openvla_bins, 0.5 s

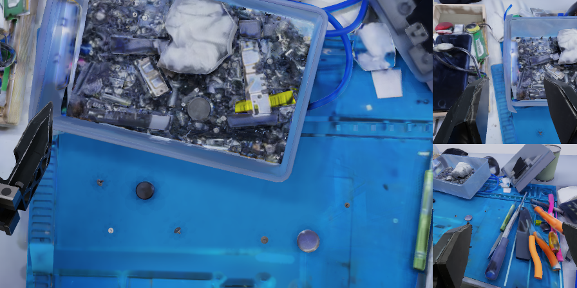R 215 195 357, -24 -92 30, 97 -24 3, 80. L -138 -24 380, 20 -76 62, 97 23 -4, 46. Camera 497, -2 -1 -100

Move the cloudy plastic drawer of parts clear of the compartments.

128 128 128 128 128 128 255 136 100 160 111 124 127 114
